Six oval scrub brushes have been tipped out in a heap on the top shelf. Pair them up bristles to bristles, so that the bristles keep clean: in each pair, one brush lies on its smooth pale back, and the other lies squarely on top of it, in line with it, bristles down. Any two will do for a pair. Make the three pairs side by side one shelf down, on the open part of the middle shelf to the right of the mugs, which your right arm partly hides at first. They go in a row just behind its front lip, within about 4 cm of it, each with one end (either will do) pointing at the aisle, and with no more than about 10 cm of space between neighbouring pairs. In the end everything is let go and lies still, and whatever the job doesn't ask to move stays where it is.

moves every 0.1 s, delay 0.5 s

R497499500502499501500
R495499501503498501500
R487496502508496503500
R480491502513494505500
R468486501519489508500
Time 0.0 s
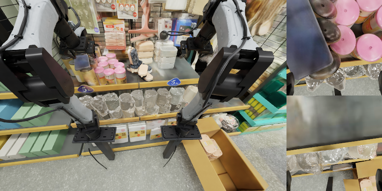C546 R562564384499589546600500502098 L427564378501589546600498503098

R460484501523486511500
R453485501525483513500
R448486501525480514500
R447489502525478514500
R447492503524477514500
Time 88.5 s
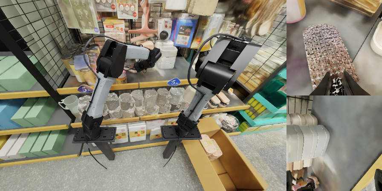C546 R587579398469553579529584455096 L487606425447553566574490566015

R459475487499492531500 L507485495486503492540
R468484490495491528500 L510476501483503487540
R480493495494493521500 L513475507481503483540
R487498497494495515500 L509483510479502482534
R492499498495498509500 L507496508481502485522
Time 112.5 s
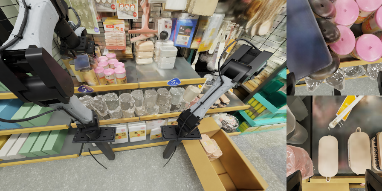C546 R639622394488585552599506513073 L427564378501589546600497503096

hold
hold
hold
hold
hold
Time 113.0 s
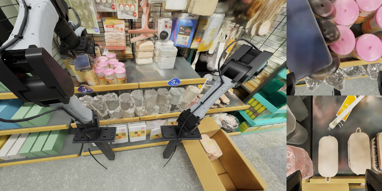C546 R639621394488585552599506513073 L427564378501589546600497503096

hold
hold
hold
hold
hold
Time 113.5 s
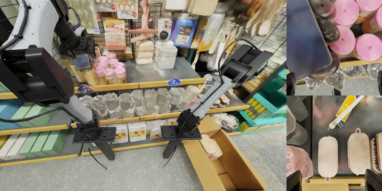C546 R639621394488584552599506513073 L427564378501589546600497503096

hold
hold
hold
hold
hold
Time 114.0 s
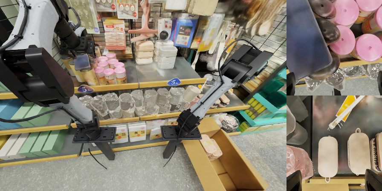C546 R639621394488584552599506513073 L427564378501589546600497503096

done
